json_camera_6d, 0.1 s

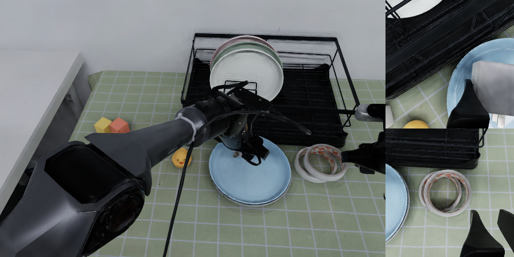R 346 63 611, 5 19 98, 100 2 -5, 29. L 110 37 699, 28 30 91, 76 51 -40, 46. Camera 615, -4 -66 -75
{"right": {"position": [0.346, 0.063, 0.611], "rotation": [0.029, -0.982, 0.187, 0.998, 0.020, -0.053], "gripper": 0.029}, "left": {"position": [0.110, 0.037, 0.699], "rotation": [0.583, -0.808, 0.085, 0.763, 0.509, -0.398], "gripper": 0.046}}

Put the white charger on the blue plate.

{"right": {"position": [0.346, 0.063, 0.611], "rotation": [0.029, -0.982, 0.188, 0.998, 0.019, -0.053], "gripper": 0.031}, "left": {"position": [0.120, 0.050, 0.713], "rotation": [0.593, -0.803, 0.064, 0.750, 0.521, -0.409], "gripper": 0.000}}
